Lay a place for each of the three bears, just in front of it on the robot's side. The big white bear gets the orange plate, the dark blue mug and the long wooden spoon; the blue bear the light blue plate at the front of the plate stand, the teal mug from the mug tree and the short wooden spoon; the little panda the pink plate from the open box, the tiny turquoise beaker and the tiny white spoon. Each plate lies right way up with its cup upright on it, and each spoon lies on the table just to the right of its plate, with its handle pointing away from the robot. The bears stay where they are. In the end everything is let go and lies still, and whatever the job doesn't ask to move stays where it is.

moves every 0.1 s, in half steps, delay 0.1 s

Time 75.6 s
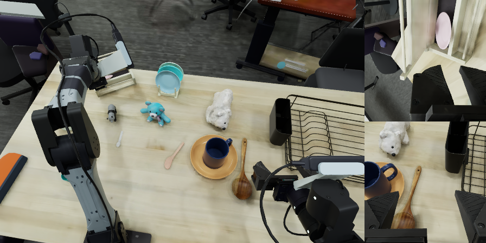C559 R571642305500550587600499501092 L416662403479578559532563429029

R490484497500492500500 L501548510486506504500
R488480500502492500500 L504534501490504499500
R490478501504494499500 L505524495492502499500
R490476503504494499500 L507520495492502499500
R492478503504494499500 L507520495492502499500
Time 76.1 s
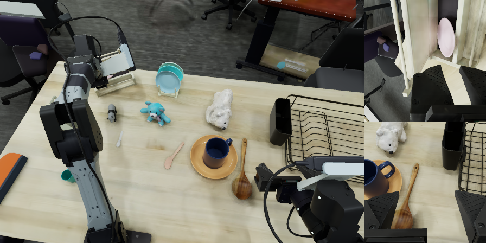C559 R572642304500551586600499501092 L416666406478579558527562426029

R494486503 L507520495492502499500
R498498502 L505520495494502499500
L505520495494502499500
L505516495
L506510497
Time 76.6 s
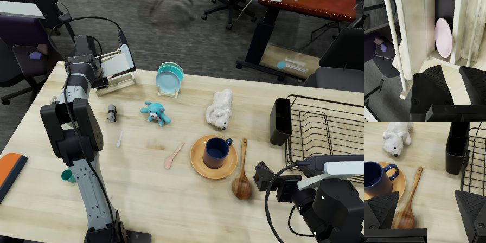C559 R570640305497550587600499504092 L416668405478580556527560425029

L504502499
hold
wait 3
L503508510500494500500
L507518519500488500500
L506528529500488500500
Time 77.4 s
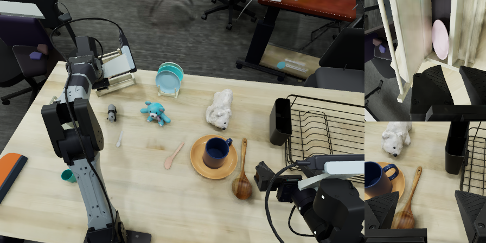C559 R571640305497550587600499504092 L416669405479581555527559424029

L502534532500490500500
L493536525500492500500
L483532522500494500500
L484516514502494500500
L487502512504494499500
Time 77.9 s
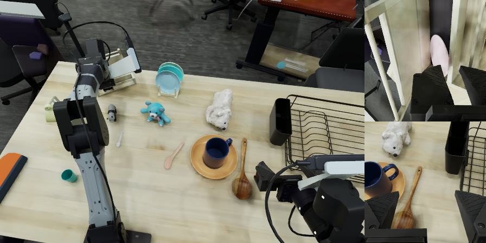C559 R571640305497550587600499504092 L418677411478581554528558423029

L491492505504494499500
L491490505504494499500
L491490505504494499500
L491490505504494499500
L491492505504496499493
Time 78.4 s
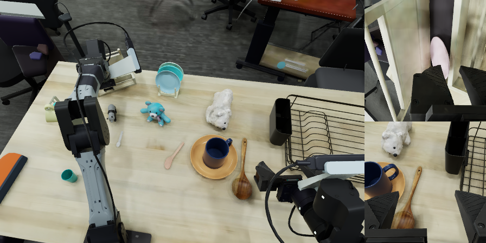C559 R571640305497550587600499504092 L418677412478581554528558424029

L492496503502496500493
L494500501500498500486
L494500501500498500487
L496504499500498500489
L496506497498500500492
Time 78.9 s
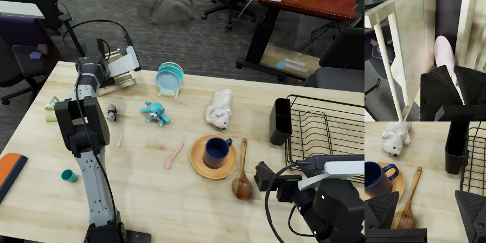C559 R571640305497550587600499504092 L418676413477580555530560425010

L496506497498500500494
L497506496
L497506496
L500504498
L500504498
L500500498
L500494498
L500494498
L500494498
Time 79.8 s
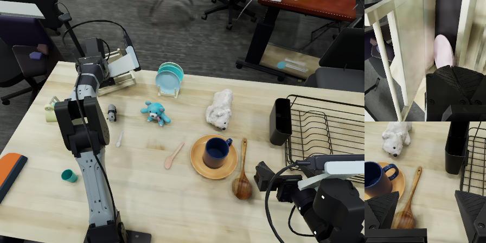C559 R571640305497550587600499504092 L417676412477581554530559425000

L500494500
L500494500
L500494500
L502492500
L502494500
L502494502
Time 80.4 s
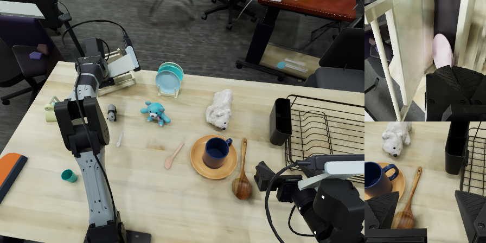C559 R571640305497550587600499504092 L417676412477581554530559425000

L500492502
L500494502
L502496502
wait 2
L505486491
L508476481
L512464472500500500530
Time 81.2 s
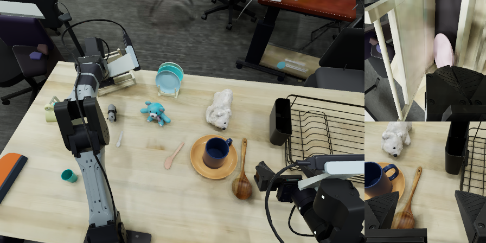C559 R571640305497550587600499504092 L417676412477581554530559425000

L516448466500500500530
L516426470506500501519
L517414476508500501500
L514428482508500501500
L511446490508500501500
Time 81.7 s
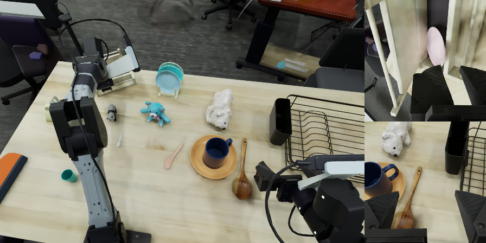C559 R571640305497550587600499504092 L418672407477582552530557424030

L511466490
L511476490
L509472493
L509466495
L506466499506500501500
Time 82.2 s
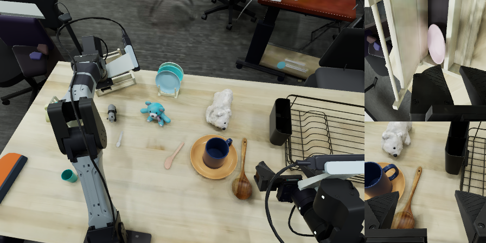C559 R571640305497550587600499504092 L418671406477582552530557423030

L506470503506500501500
L504484503
L504498503
L502504502
L500504502
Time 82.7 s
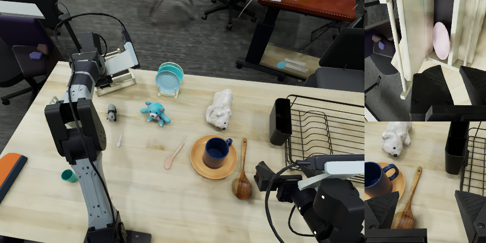C559 R571640305497550587600499504092 L419666406476581554529559425030

L500504502
L500504502
L500504502
L500504502
L500504502
L500504502
L500504502
hold
L496512513504502501500
L491520521506504501500
L489534524506504501500
L488554520
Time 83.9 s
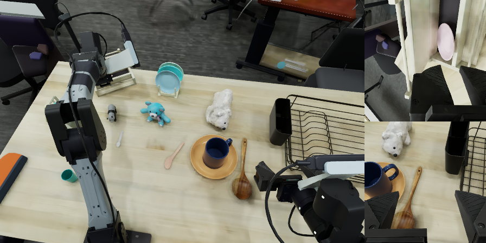C559 R571640305497550587600499504092 L419664408476578558529562428030

L490572515494504499500
L490584515490504499500
L488584516488504500500
L487566520492504499500
L488538516
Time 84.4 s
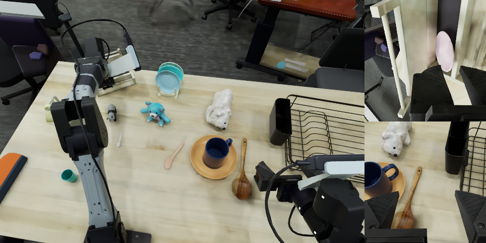C559 R571640305497550587600499504092 L418673411476579557529562427030

L489524508
L490518499
L490522499
L490522497
L490522497
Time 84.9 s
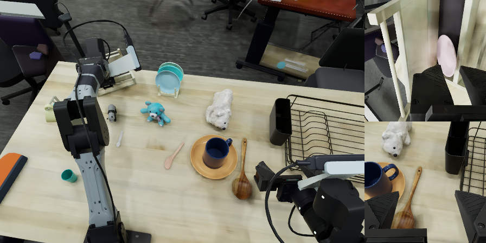C559 R571640305497550587600499504092 L418674413476578557529562427030

L492522497496502499493
L494520497496502499493
L498514498498500500486
L502504500500500500486
L504498499500500500489
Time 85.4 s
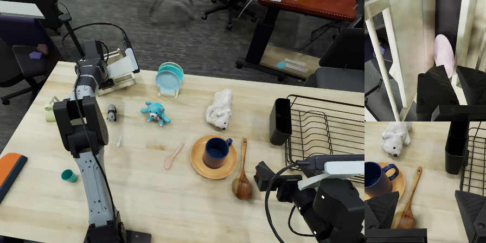C559 R571640305497550587600499504092 L416677413477580556528561426015

L502498500500500500492
L502498500500500500494
hold
hold
hold
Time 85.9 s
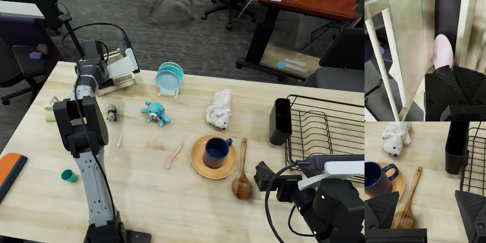C559 R571640305497550587600499504092 L416677413477580556528560426002

hold
L502492500
L502488500
L502488500
L502488502
L502490500
L502492500
L502494500
L502494500
L500494500
L500494500
L500494500
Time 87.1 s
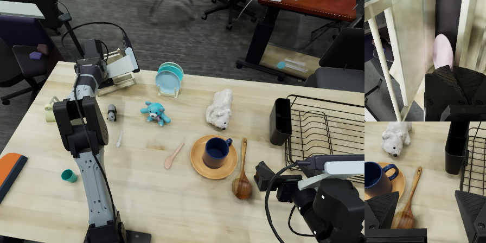C559 R571640305497550587600499504092 L416677413477580556528560425002

L500496500
hold
hold
hold
L500496500
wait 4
L500496500
L504476485
L510456468496500501498
L514432456
L515408450
L517398447
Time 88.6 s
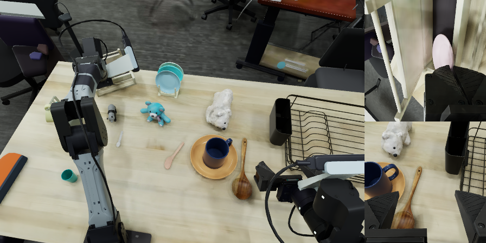C559 R571640305497550587600499504092 L417672409477581554529559424002

L521404445
L532408437498502498498
L541408430498504498498
L543422416503518494498
L544432407511532492498
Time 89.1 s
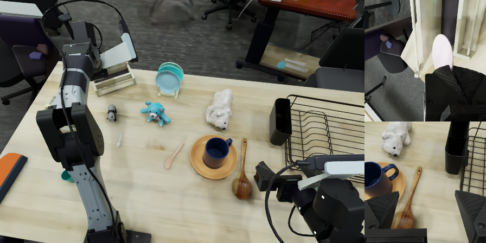C559 R571640305497550587600499504092 L421651400478579557527562426002

L538466394515538490498
L527486398523540489498
L515498399534540496498
L515498401542540500498
L518486407556546513498
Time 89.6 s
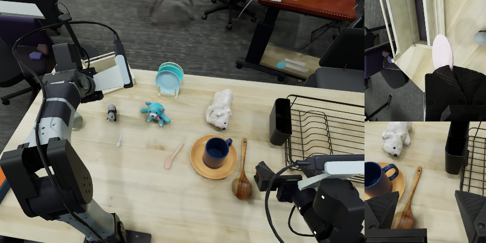C559 R571640305497550587600499504092 L427649374494577564519564425002

L519470415568552523498
L518474411573552537498
L518484405575550545498
L513532401555530535498
L507570400537512521498
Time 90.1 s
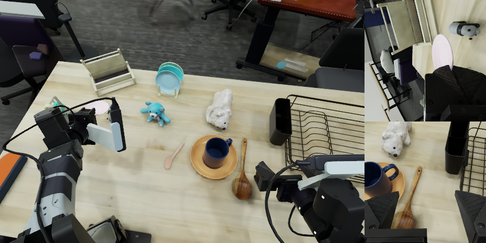C559 R571640305497550587600499504092 L427655348502553585496585447002

L492590437507488495498
L478598471486472474498
L484574500487480476499
L494572503490488483499
L500544500497496494499
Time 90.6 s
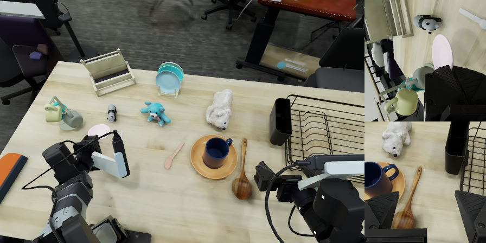C559 R571640305497550587600499504092 L426674337499555584506584445002

L504524499
L504508499
L504506499
L508510497
L507514495
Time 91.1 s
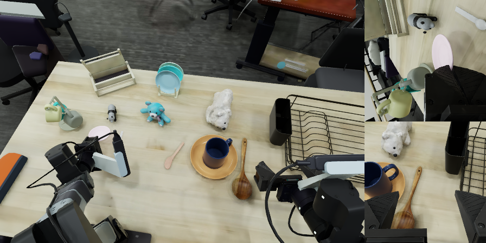C559 R571640305497550587600499504092 L425676337498555584507584446002

L507514495
L505510495
L504504497
hold
hold
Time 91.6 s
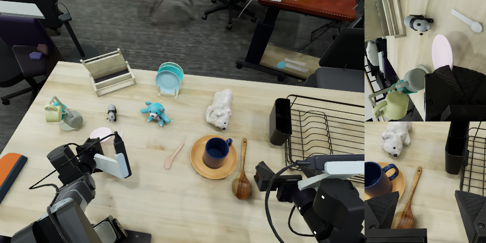C559 R571640305497550587600499504092 L426678337498555583508583445002

hold
L498506512502500502499
L493510525507498505499
L499530520502500502499
L503542508498500500499
L499524504
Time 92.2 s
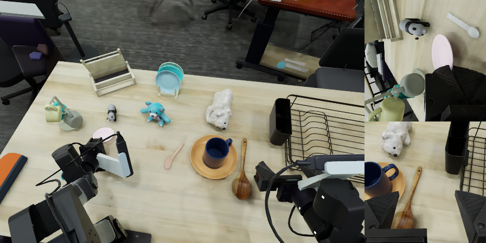C559 R571640305497550587600499504092 L427683338499556583508582444002

L497506504
L495496505502498502514
L496496503500498502511
L498500500500498500507
hold
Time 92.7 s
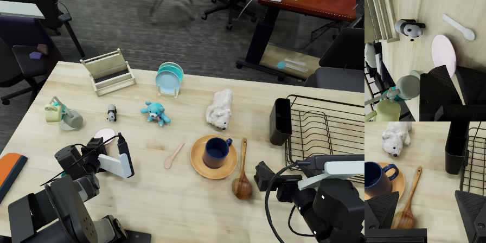C559 R571640305497550587600499504092 L427685339499556583508583444013

hold
hold
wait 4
L511508474493504495500
L521514447487506492500
L523498430484502484500
